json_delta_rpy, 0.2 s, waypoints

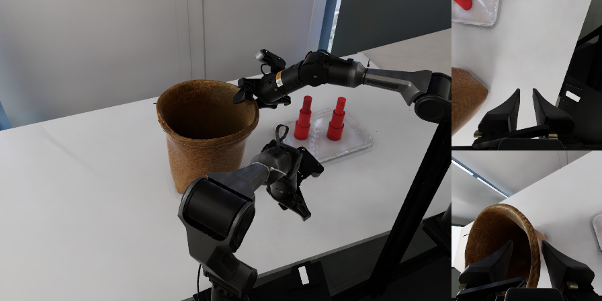R 413 106 219, 53 49 -69, 1 -82 -57, 56. L 151 108 115, 22 -23 -95, -95 -25 -17, 26. Camera -427 464 941, 67 -24 -70, -34 -94 0

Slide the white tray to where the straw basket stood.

{"right": {"position": {"x": 0.0, "y": -1.9, "z": -8.5}, "rotation": {"roll": -1.4, "pitch": 0.6, "yaw": 0.5}}, "left": {"position": {"x": 1.6, "y": -2.9, "z": 3.1}, "rotation": {"roll": -0.5, "pitch": -0.6, "yaw": -0.5}}}
